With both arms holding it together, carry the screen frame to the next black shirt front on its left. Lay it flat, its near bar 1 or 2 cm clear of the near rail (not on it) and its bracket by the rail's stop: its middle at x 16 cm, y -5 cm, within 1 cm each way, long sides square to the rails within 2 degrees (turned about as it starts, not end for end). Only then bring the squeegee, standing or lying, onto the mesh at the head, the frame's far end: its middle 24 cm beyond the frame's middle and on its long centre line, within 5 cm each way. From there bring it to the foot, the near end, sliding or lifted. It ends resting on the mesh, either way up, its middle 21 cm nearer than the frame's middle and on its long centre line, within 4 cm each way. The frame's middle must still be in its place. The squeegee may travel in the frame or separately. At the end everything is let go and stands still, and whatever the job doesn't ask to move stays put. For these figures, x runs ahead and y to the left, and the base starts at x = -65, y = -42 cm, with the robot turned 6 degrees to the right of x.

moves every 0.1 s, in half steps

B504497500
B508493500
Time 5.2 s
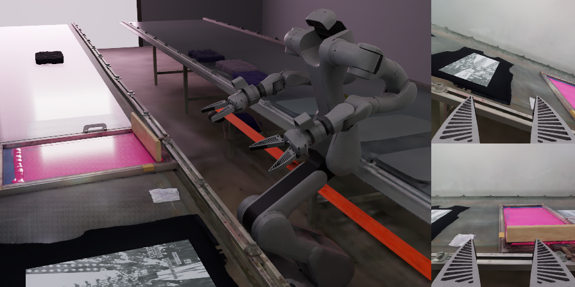C521 R489655754411534468466499594119e649617789 L535659633412535470458469585119e683617702 E500542

B512490500
B515488500
B516487500
B517486499
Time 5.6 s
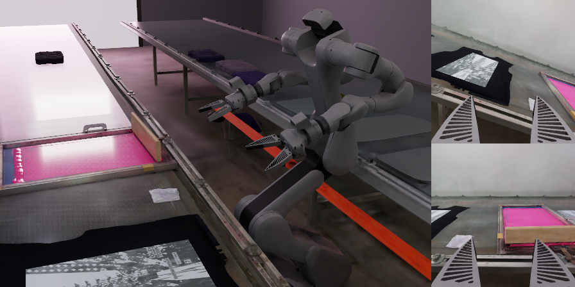C521 R485655756411534468466499594119e646617790 L532659634412535470458469585119e680617703 E500542

B517486499
B517486500
B517486500
B517486500
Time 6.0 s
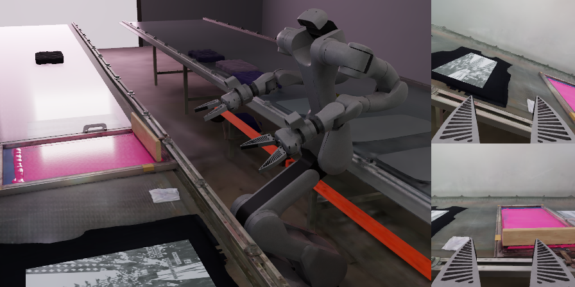C521 R481655757411534468466499594119e641617792 L527659636412535470458469585119e675617705 E500542

B517486499
B517486499
B517486500
B518487500
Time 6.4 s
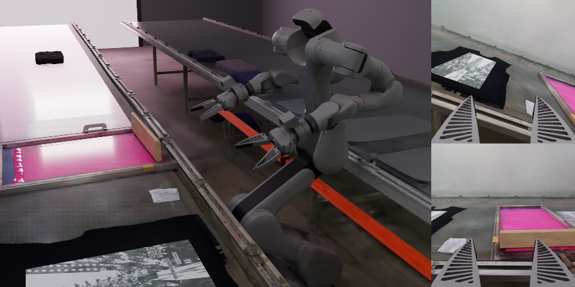C521 R476655759411534468466499594119e637617794 L523659637412535470458469585119e671617706 E500542

B518487500
B518487500
B517486499
B517486499
